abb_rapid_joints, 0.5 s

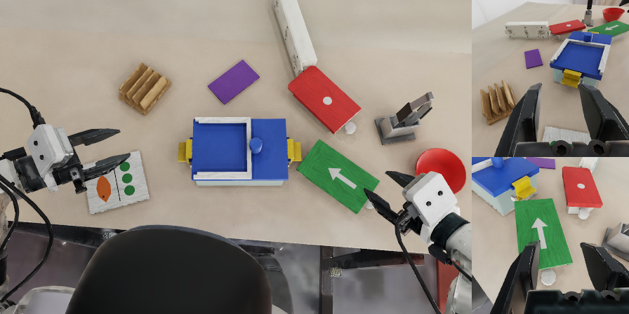R joints 11 -51 -28 -15 26 20 61, 252 -227 92, 58 60 -55, 77 -63 12, 41. L joints 10 47 33 -29 -33 27 -64, 235 179 136, 59 -74 -32, -80 -59 -12, 36. Camera 76 -27 682, 30 5 -95, 17 -99 0
T_ROB_R: MoveAbsJ [11.3,-50.9,-27.5,-15.0,25.8,20.0,60.8], vmax, fine, tool0;
T_ROB_R: g_MoveTo 41.3;
T_ROB_L: MoveAbsJ [10.5,46.8,32.7,-29.0,-32.9,26.8,-63.5], vmax, fine, tool0;
T_ROB_L: g_MoveTo 35.5;

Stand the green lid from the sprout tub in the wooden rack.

T_ROB_R: MoveAbsJ [9.2,-51.6,-24.7,11.7,22.7,-0.8,78.9], vmax, fine, tool0;
T_ROB_R: g_MoveTo 39.9;
T_ROB_L: MoveAbsJ [12.6,36.9,25.5,-35.6,-17.5,6.1,-59.9], vmax, fine, tool0;
T_ROB_L: g_MoveTo 23.6;
